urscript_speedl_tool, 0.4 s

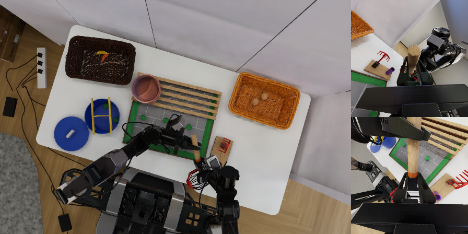R 93 1183 -133, -53 65 55, 84 32 43, 25. L 85 1138 -71, 96 -5 -28, -23 -75 -62, 19. Camera 1415, 0 100 4, 100 0 0

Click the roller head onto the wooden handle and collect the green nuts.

speedl(in_tool([-0.013, 0.000, -0.003, 0.00, 0.00, 0.00]), a=5) # right
rq_move(254) # right
speedl(in_tool([-0.009, -0.003, 0.005, 0.00, 0.00, 0.00]), a=5) # left
rq_move(254) # left
